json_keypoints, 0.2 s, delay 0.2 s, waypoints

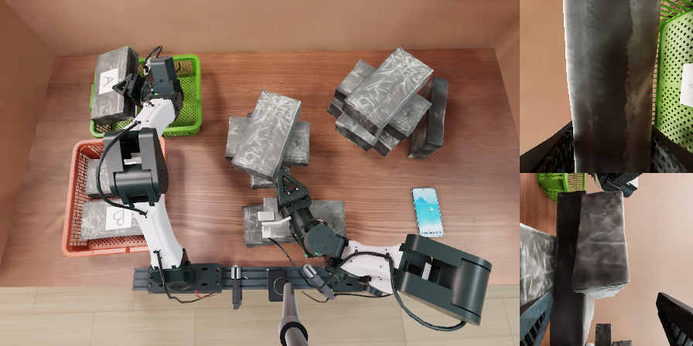R 226 -11 193, 90 44 0, 0 1 100, 88. L 512 436 149, 27 92 -29, 3 -31 -95, 48. Camera 15 26 913, 31 2 -95, 0 -100 -2
{"right": {"points": [118.3, -63.1, 193.4, 226.5, -11.1, 139.6, 226.2, -10.5, 247.3]}, "left": {"points": [479.6, 325.6, 184.0, 512.6, 425.2, 116.5, 510.8, 446.3, 180.9]}}

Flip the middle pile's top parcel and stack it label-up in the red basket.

{"right": {"points": [145.1, -47.8, 191.1, 251.9, 6.7, 136.9, 252.0, 6.8, 245.0]}, "left": {"points": [472.7, 331.1, 124.7, 504.9, 437.2, 77.4, 504.8, 444.5, 99.4]}}
